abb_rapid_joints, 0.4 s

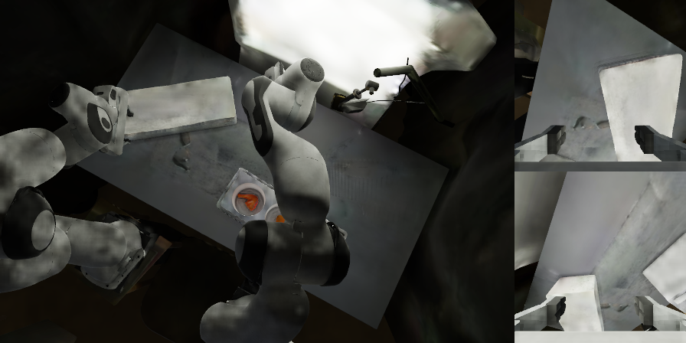R joints 0 31 23 -102 12 125 116, 583 17 193, -21 32 -92, -85 -53 1, 77. L joints 19 -10 5 -163 -34 150 -17, 334 372 161, 14 -26 -95, 90 43 1, 77. Camera 212 -154 1340, 16 9 -98, 48 -88 0
T_ROB_R: MoveAbsJ [-0.4,31.0,23.0,-101.6,12.2,125.0,115.5], vmax, fine, tool0;
T_ROB_R: g_MoveTo 76.6;
T_ROB_L: MoveAbsJ [18.6,-10.3,4.9,-163.1,-33.8,149.7,-17.4], vmax, fine, tool0;
T_ROB_L: g_MoveTo 76.8;

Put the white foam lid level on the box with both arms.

T_ROB_R: MoveAbsJ [5.6,45.1,22.4,-86.9,9.0,123.7,116.9], vmax, fine, tool0;
T_ROB_R: g_MoveTo 78.0;
T_ROB_L: MoveAbsJ [22.3,1.7,11.4,-154.2,-44.8,146.7,-3.0], vmax, fine, tool0;
T_ROB_L: g_MoveTo 77.5;
